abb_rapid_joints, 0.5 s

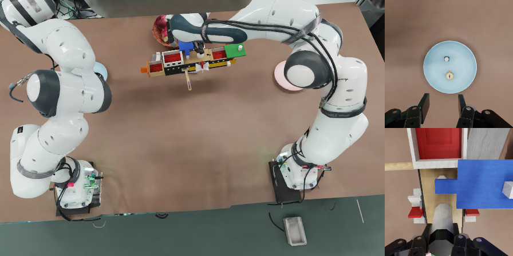R joints 32 29 19 -78 -23 91 -39, 483 -104 281, 2 -34 -94, 100 7 0, 31. L joints 101 -55 -83 -113 -54 98 -142, 557 509 271, 0 -2 -100, 3 100 -2, 42. Camera -203 -15 1121, 34 -2 -94, -8 -100 -1
T_ROB_R: MoveAbsJ [32.1,29.1,19.3,-78.2,-22.7,91.1,-39.1], vmax, fine, tool0;
T_ROB_R: g_MoveTo 30.8;
T_ROB_L: MoveAbsJ [100.6,-54.6,-82.5,-113.3,-54.5,97.6,-142.5], vmax, fine, tool0;
T_ROB_L: g_MoveTo 42.3;

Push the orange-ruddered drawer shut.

T_ROB_R: MoveAbsJ [30.4,27.7,19.6,-78.8,-21.5,92.1,-42.0], vmax, fine, tool0;
T_ROB_R: g_MoveTo 0.0;
T_ROB_L: MoveAbsJ [100.7,-55.0,-82.7,-113.2,-54.3,98.2,-142.6], vmax, fine, tool0;
T_ROB_L: g_MoveTo 41.8;
